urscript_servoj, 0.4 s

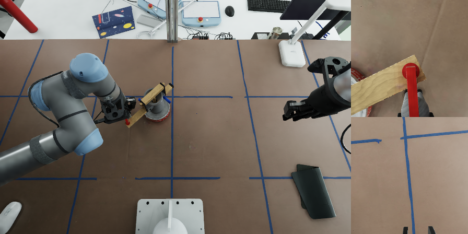R joints 51 -86 128 -101 122 55, 395 -408 231, 0 0 -100, -11 -99 0, 30. L joints -38 -123 -92 -96 -115 98, 484 205 74, 0 1 -100, -32 95 1, 36. Camera 227 -15 696, 35 -1 -94, -1 -100 1
servoj([0.8913, -1.4945, 2.2360, -1.7548, 2.1378, 0.9513]) # right
rq_move(167) # right
servoj([-0.6646, -2.1470, -1.6077, -1.6681, -2.0144, 1.7178]) # left
rq_move(149) # left

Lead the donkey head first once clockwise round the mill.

rq_move(166) # right
servoj([-0.7858, -2.3374, -1.3023, -1.7370, -2.0990, 2.5995]) # left
rq_move(254) # left
